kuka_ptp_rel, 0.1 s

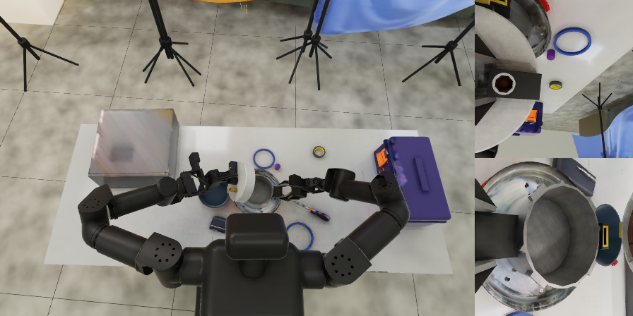R joints -88 -52 142 -94 -51 -17 21, 351 -162 104, 3 70 -71, 100 -4 0, 52. L joints -72 70 -105 -123 147 5 4, 375 71 250, 35 -81 -48, 17 -45 88, 34. Camera -19 35 1404, 38 1 -92, 3 -100 0

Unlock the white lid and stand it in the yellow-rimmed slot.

R: GRIP(11.2)
L: PTP_REL {A1 2.68, A2 0.12, A3 1.94, A4 2.84, A5 -0.79, A6 3.15, A7 -5.34}
L: GRIP(0.0)
